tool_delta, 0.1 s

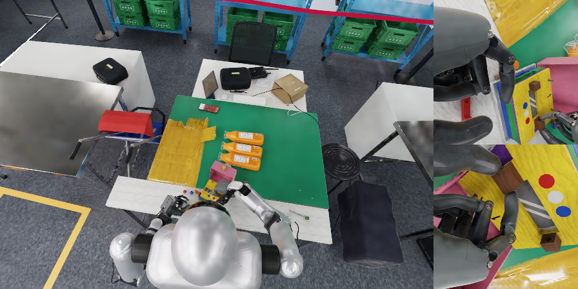R 52 1278 458, -16 99 -4, -87 -12 48, 20, tips 20 107 113, 9 129 138, -4 97 79, -24 102 82, -45 98 76. L -130 1222 392, 98 9 19, 17 19 -97, 19, tips 4 -108 113, -4 -126 140, -11 -95 78, -31 -98 78, -52 -94 71. Camera 1341, 2 84 54, 100 -3 0

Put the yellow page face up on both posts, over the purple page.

R500500500500500500512t498496505i500501500r500500500 L500500500500500500502t500499499i500501500
